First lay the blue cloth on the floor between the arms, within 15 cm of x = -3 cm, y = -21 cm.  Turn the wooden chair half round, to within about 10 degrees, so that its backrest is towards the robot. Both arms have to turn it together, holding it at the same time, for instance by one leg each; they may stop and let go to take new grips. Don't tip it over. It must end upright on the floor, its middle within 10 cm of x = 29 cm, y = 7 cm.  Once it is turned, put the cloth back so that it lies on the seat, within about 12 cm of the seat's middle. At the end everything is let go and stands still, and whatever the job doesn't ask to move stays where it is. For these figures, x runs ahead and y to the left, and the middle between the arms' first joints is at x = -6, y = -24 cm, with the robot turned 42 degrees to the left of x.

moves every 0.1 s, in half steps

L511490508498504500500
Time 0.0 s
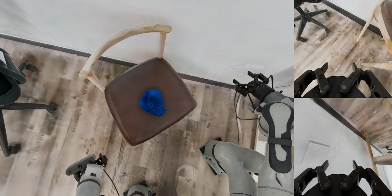C578 R617722323459552575412499452088e597675165 L430732217479590539588500547088e515680094

L523478517498508500500
L545456534494518503500
L568434551492526503500
L595410571490538501500
L611396585488544502500
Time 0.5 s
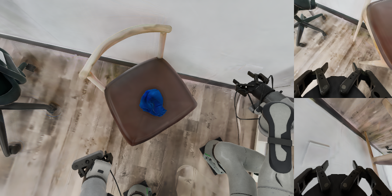C578 R617722323459552575412499452088e597675165 L439723223480590539593505536088e511679094

L621392595486550500500
L624392601484552500500
L625398605482552501500
L623400609482552501500
L625404611482554501500
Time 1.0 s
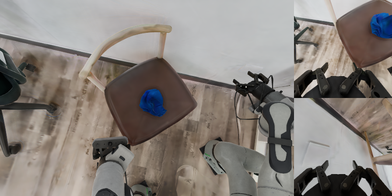C578 R617722323459552575412499452088e597675165 L461704240488592537599511506088e500669101

L625408611482556501500
L628410613482556503500
L630412614482558503500
L632416614482558503500
L634420616482558503500
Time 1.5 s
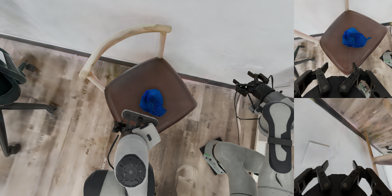C578 R617722323459552575412499452088e597675165 L484689259495595532594515470088e492657121

L623430609484554502500
L612440601486550500500
L585452581488540500500
L562462562490530499500
L536472537494518501500
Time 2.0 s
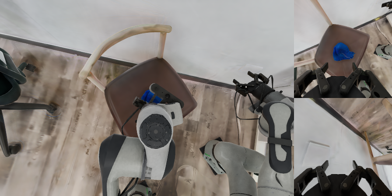C578 R617722323459552575412499452088e597675165 L502681274501597526583514446088e489652142

L519480517496512501500
L507484505496506501500
L502486498
L501488496
L502490498
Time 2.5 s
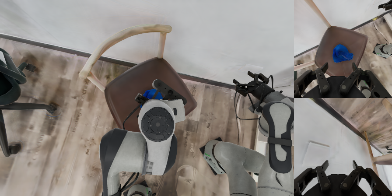C578 R617722323459552575412499452088e597675165 L503679276502597525582513444088e488652146

L502494500
L503498504
L501500504
hold
L496500501
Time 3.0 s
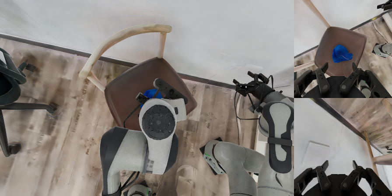C578 R617722323459552575412499452088e597675165 L504679276502597524581512443088e488652147

L496500499
L496498499
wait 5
L500508500
L500516502
L501534508
L500552514
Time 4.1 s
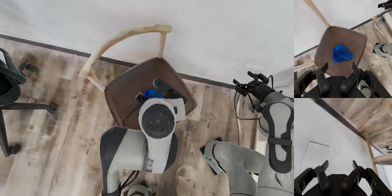C578 R617722323459552575412499452088e597675165 L504680276502597523581512443088e488652147

L501570522
L502582528
L502588528
L502590528
L502590526
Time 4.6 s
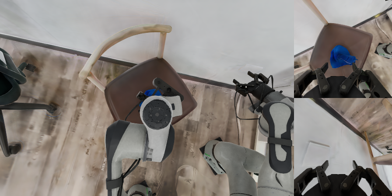C578 R617722323459552575412499452088e597675165 L504694280502597522581512443088e488652148

L502590526
L501582522
L501576520
L500560516504500501460
L500546514504500501460
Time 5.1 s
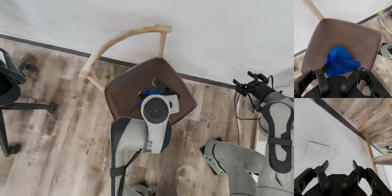C578 R617722323459552575412499452088e597675165 L504706284502597522581512443088e488652149

L501530510504500501460
L499518506504500501460
L497526496500500500460
L497530494498498500460
L497530494498498500460
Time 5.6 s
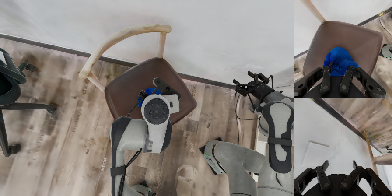C578 R617722323459552575412499452088e597675165 L504706286502597525581513443052e488652149

L497530494498498500460
L497528494
L499528494
L499528494
L499528494
L499528494
L499528494
L499528494
L499526494
L499526494
L499526494
L499526494
L499508492
L499490492
L496452484498496500490
L495416479498494500490
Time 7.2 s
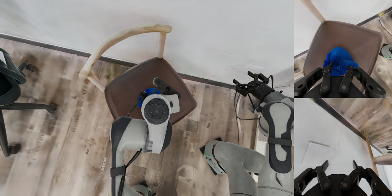C578 R617722323459552575412499452088e597675165 L504705285502597524581513442052e488652148

L489380451500486500490
L483356428502478500490
L472370389502466500490
L465390360502458500490
L460434336502452502490
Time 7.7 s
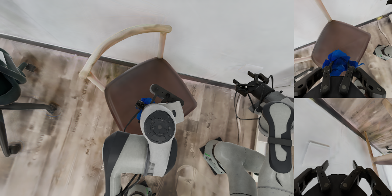C578 R617722323459552575412499452088e597675165 L502684269498597522588512454052e489653140

L458468324504448501490
L465508319504446501490
L471536316504444499490
L490566322504442499490
L507586329506440499490
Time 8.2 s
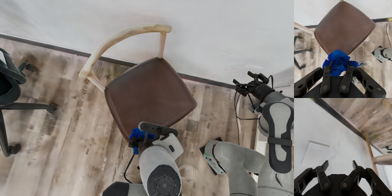C578 R617722323459552575412499452088e597675165 L497684238490598519598513484052e492660115

L532610348506442499490
L549626364506442499490
L562638386506444497490
L569644403506446497490
L576646424506450497490
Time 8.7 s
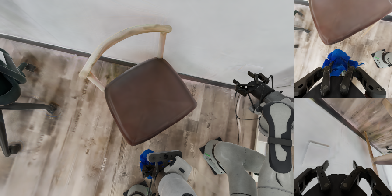C578 R617722323459552575412499452088e597675165 L508707215484598514598514515052e499674094

L578646440508452499490
L578648456510456499490
L576650467510458499490
L569654472512460498490
L563656477512462498490
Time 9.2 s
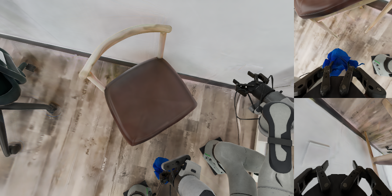C578 R617722323459552575412499452088e597675165 L525735205480597509592516537052e505684086

L556660480512466496490
L550662481510470497490
L540664484510472497490
L534664487510474497490
L527668492510478497490
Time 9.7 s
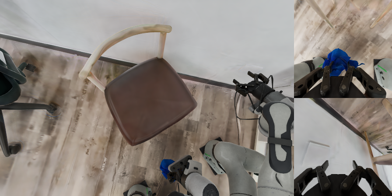C578 R617722323459552575412499452088e597675165 L535766200478597508586516549052e509689083

L524670497507480495490
L520674497505482495490
L516674498503482493490
L510660503499484494490
L505644507497486494490e580476563
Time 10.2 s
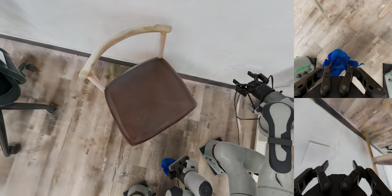C578 R617722323459552575412499452088e597675165 L539794197477597511584514553052e513690085

L501614510497486494490e577484559
L502590514499488494490
L504552516499490492536
L504524516501492492536
L504508516501494492536
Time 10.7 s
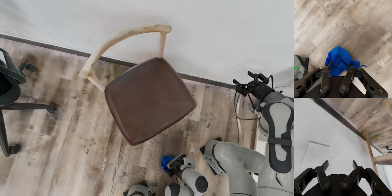C578 R617722323459552575412499452088e597675165 L539810197476597509582515556065e523688092

L504504514501494494529
L502504512501494494517
L500504512501494494505
L500504512501494494500
L498504512501494496500
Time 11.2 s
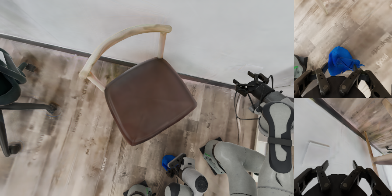C578 R617722323459552575412499452088e597675165 L540810198478597509581513557088e523688092

L495504509
L495504505
L496504501
hold
hold
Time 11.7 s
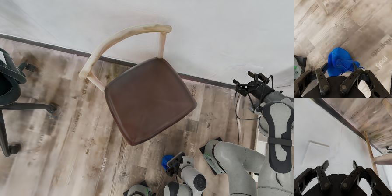C578 R617722323459552575412499452088e597675165 L539811199479597509580512558088e525688094

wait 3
R494504501500498498500 L495480509
R486506502497496496500 L491460520
R474510504495494493500 L483424539
R460514504494492489500 L475394550
R448514506492488485500 L466366560499504504500
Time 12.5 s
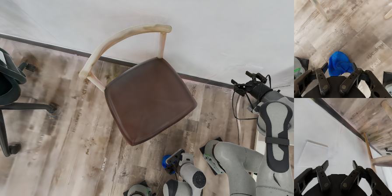C578 R615723323458554573413501450088e597675165 L538804204480598509580511559088e524686095

R442512506491486483500 L465348566501504504500
R436506507493486481500 L464336570503506506500
R434498508495484479500e491498505 L462328570503508510500
R430488508497484478500e488500504 L456324571506508511500
R428480506499484476500 L450322574506508513500
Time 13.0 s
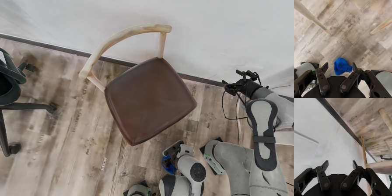C578 R603724324458560568419510442088e596676165 L532778217483598508583510555088e522682097

R424470503500482476500 L444320573506510513500
R419462500502480475500 L440318571506510515500
R413450497504478475500 L437318566506512515500
R410442495508478475500 L434318560506514515500
R406430492510476474500 L431320555506516515500
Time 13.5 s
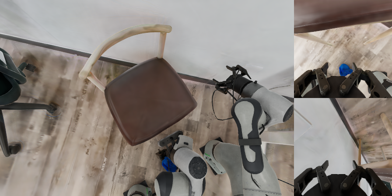C578 R589718325459564565431524432088e595676165 L523748231481597514587510548088e525679102

R403422488514476472500 L431320551504516516500
R399408486518474469500 L428322549504518514500
R396400483519472467500 L426324549504520514500
R396394483521472467500 L423328552504522512500
R398394483524472468500 L419330552504524512500
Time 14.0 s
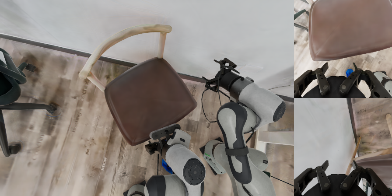C578 R567701324459564565452546425088e596677163 L508716243478595524593513533088e524674109

R401396486524474468500 L413334555504526512500
R403398488524474468500e484502504 L409336556506526513500
R406402492524476468500 L406340560508528513500
R409404497522478469500 L402342563508530513500
R412408507520480471500 L399346567512532512500
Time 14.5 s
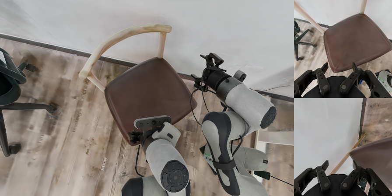C578 R548682321460560569472564428088e594678163 L492690255480592534598516514088e517666118

R415408514520482473500 L394348574514532512500
R421412524519484475500 L388356579516534512500
R421414530517486477500 L385360582518536512500
R424416533517488479500 L381366584520538511500
R424416535517490481500 L379370584520538511500
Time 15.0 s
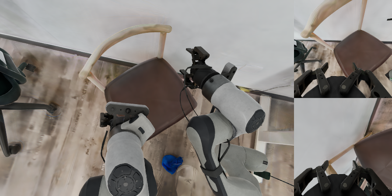C578 R531667322461556573487575435088e590675168 L471667270486586550598520492088e506658129

R425416539520490483500 L382376590521540507500
R423418542520492485500 L389380595523542503500e397468586
R420424550520492485500 L396390606522544499500
R418430559518494485500 L401398613524546497500
R419448570516494487500 L418424617520540497500
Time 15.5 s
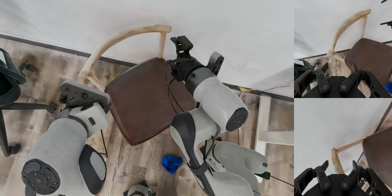C578 R516654327462550577496583444088e584672176 L447652287501578563592524469088e490653143

R423462582515496490500 L434444617518534497500
R441480579509498493500 L466468596512522498500
R458494573505498495500 L491480574508514499500
R477494550 L508476541506508501500
R490490530 L514466514506504501500
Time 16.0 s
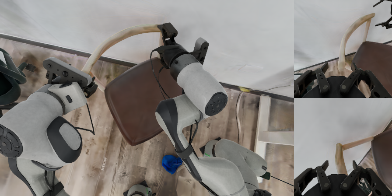C578 R507654338462548579500585448088e579668186 L439654304510575566588524459088e479653158

R496486515 L514458496
R497486508 L510458488
R499488506 L510460488
R499490508 L510464488
R499492508 L510470488
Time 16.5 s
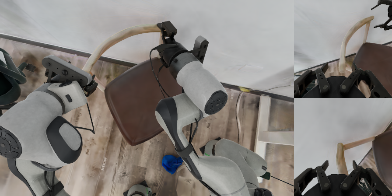C578 R506652338462548579501586449088e579667188 L440650304510573567587526459088e479653159

R499494508 L508482487
R499498506 L504494489
L503502492
L501506496
L502506500
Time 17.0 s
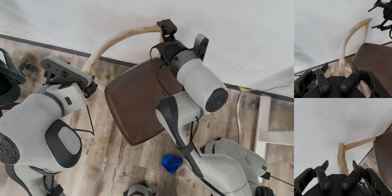C578 R506652339462548579501586449088e580666189 L441648303510573568587526459088e479653158

L500504500
hold
hold
hold
hold
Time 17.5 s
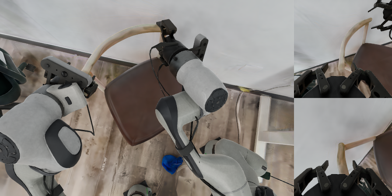C578 R506652339462548579501586448088e580666189 L441648302510573567588526459088e479653158

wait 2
R499504506 L501508508
R496508513 L502514514
R486518530 L502530530
R479526548 L504540544
R471532561 L504550558
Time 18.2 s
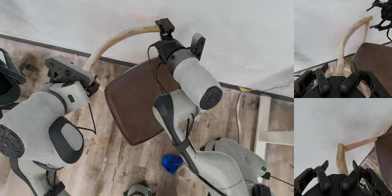C578 R505655343464547580500586449088e577667191 L442652305511574566588524458088e479653159

R465534568 L504556566
R470526559498496502460 L503548560503498504460
R474518544497496505460 L499536549503498504460
R481506525497494505460 L496518531503498504460
R487498510498494502460 L494504517503498504460
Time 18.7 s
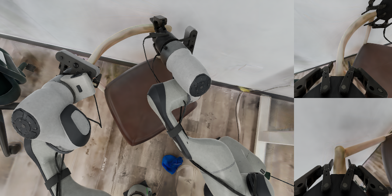C578 R501660353464547580500586449051e574666199 L443661313512574566588523458052e478654162

R490496501498496502460 L494496511503498506460
R492496497498496502460 L493492509503498506460
R492498497498496502460 L493492509503498506463
R492498497498496502460 L495494509501498504471
R492498497498496502460 L495494509501498504471
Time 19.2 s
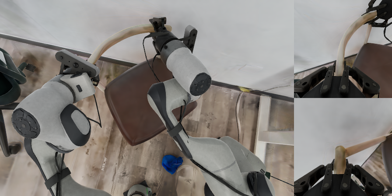C578 R501660353464548580500586449041e575665200 L443661313512574567588524458029e478654162

R492498497 L495494509501498504471
R492498497 L495494509
R492498497 L495494509
R492498497 L495494509
R493498497 L495494509
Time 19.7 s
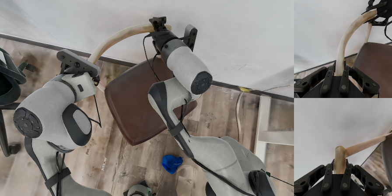C578 R501660353463548579500586448041e576664200 L443661313510574566587525458029e478654163

R493498497 L497494507
R493496495 L497494507
R493496495 L497494507
R493496495 L497494507
R503482490 L504482501504498501490
R510466484504498501490 L512472496
R521448475505498503490 L522458487507498503490
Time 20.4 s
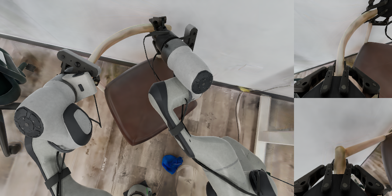C578 R501660353462548579500585448041e577664200 L443661313509575566587526458029e478654162

R532430467507498505490 L533444479509498505490
R539418460509498507490 L542436472509498505490
R540412458511498508490 L547430463511498506490
R530416459513496508490 L544434455511496504490
R523424462513494508490 L539440450511492504490
